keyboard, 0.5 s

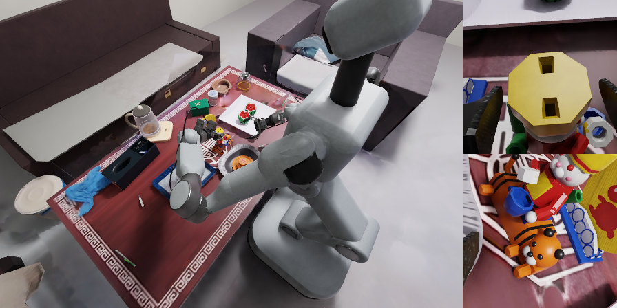R 66 899 772, -91 40 -8, -34 -63 70, 97. L -70 888 755, 40 64 66, 85 2 -53, 59. Camera 1035, 0 83 56, 100 0 0

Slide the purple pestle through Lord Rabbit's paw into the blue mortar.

R> d64 f9 w25 k1 l7 L> a14 r23 s22
